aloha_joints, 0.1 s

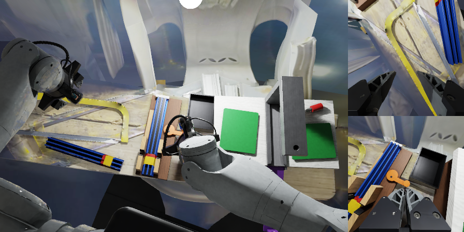R joints -59 -71 1 -87 77 29 -47, 303 67 47, 36 24 -90, 58 -82 1, 0. L joints 100 -48 -90 -87 55 -18 -70, 306 413 76, 11 0 -99, -95 28 -11, 49. Camera 88 22 992, 27 10 -96, 35 -94 0
[1.748, -0.845, -1.568, -1.517, 0.952, -0.310, -1.213, 0.63, -1.024, -1.246, 0.020, -1.513, 1.347, 0.511, -0.828, 0.00]

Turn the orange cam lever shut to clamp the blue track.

[1.727, -0.835, -1.629, -1.424, 0.866, -0.302, -1.238, 0.63, -1.003, -1.270, 0.048, -1.462, 1.334, 0.539, -0.777, 0.00]
